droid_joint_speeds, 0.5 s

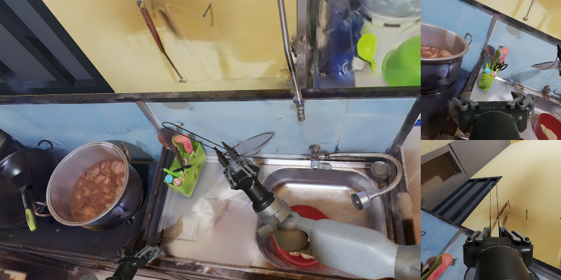R joints -33 59 -45 87 -10 16 57, 566 -4 452, 73 38 56, 5 -86 51, 25. L joints 102 -52 -49 -123 -61 34 2, 449 270 300, 81 -36 -47, -20 -92 35, 102. Camera 148 -70 1158, 54 10 -84, -18 -95 -24

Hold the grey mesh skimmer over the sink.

[0.01, -0.07, -0.10, -0.09, -0.28, 0.05, 0.03, 1.00, -0.42, 0.11, 0.37, 0.27, -0.34, -0.11, -0.09, 0.25]
